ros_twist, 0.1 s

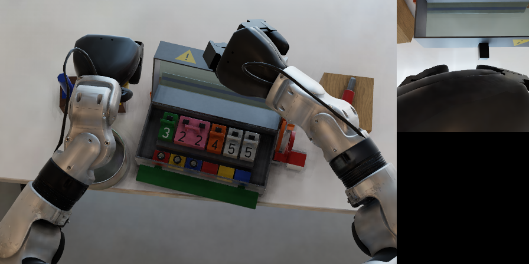R 428 -35 188, 50 -9 -86, 19 98 1, 36, tips -30 59 135, -30 99 127, -56 38 53. L 379 142 167, -3 -25 -97, 96 -26 3, 10, tips 28 72 126, 27 89 121, 58 42 50. Camera 44 21 1020, 30 2 -95, 5 -100 0

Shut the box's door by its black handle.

right_twist: {linear: {x: 0.003, y: 0.055, z: -0.025}, angular: {x: 0.00, y: 0.00, z: 0.00}}
right_gripper: {position: 0.042}
right_thumb: {thumb_x: 0.000, thumb_y: 0.000, thumb_z: 0.000}
right_index: {index_x: 0.000, index_y: 0.000, index_z: 0.000}
right_middle: {middle_x: 0.000, middle_y: 0.000, middle_z: 0.000}
left_twist: {linear: {x: 0.021, y: 0.029, z: -0.015}, angular: {x: -0.11, y: 0.09, z: 0.20}}
left_gripper: {position: 0.000}
left_thumb: {thumb_x: 0.000, thumb_y: 0.000, thumb_z: 0.000}
left_index: {index_x: 0.000, index_y: 0.000, index_z: 0.000}
left_middle: {middle_x: 0.000, middle_y: 0.000, middle_z: 0.000}
